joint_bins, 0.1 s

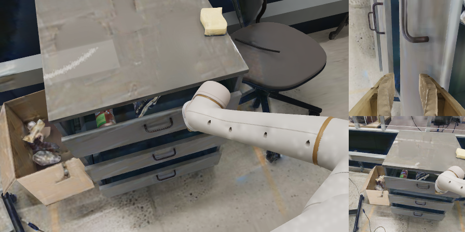R joints -11 20 30 98 -30 44 -46, 572 -245 -152, 39 -7 -92, 90 -17 40, 33. Camera 171 29 682, 45 -24 -86, -47 -88 0

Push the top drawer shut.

127 124 133 141 119 121 142 45
